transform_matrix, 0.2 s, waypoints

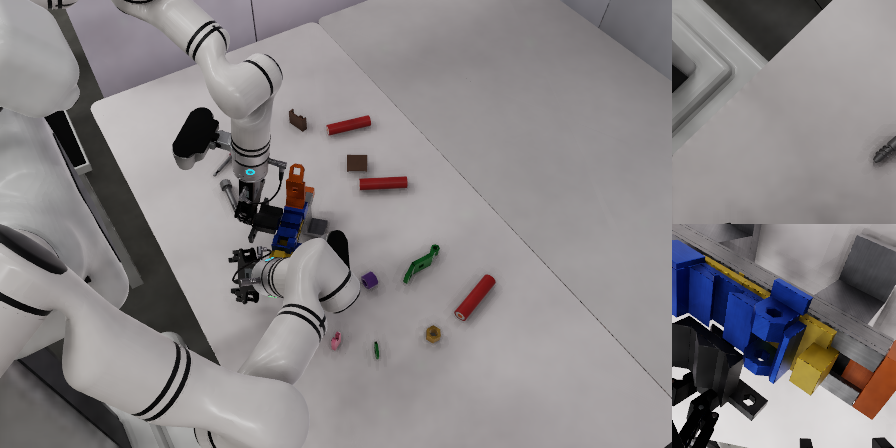R 223 -18 65, -20 64 -74, -36 -75 -55, 46. L 293 67 89, -9 11 -99, 72 69 2, 14. Camera 115 -540 935, 29 50 -82, 86 -51 0
right matrix: 0.912 -0.359 -0.199 0.223 -0.156 -0.752 0.640 -0.018 -0.379 -0.553 -0.742 0.065; gripper: 0.046
left matrix: -0.689 0.720 -0.086 0.293 0.711 0.694 0.114 0.067 0.141 0.018 -0.990 0.089; gripper: 0.014

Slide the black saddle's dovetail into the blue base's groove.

right matrix: 0.913 -0.353 -0.205 0.223 -0.149 -0.756 0.637 -0.018 -0.380 -0.551 -0.743 0.065; gripper: 0.045
left matrix: -0.689 0.720 -0.086 0.292 0.711 0.694 0.116 0.066 0.143 0.019 -0.990 0.090; gripper: 0.000
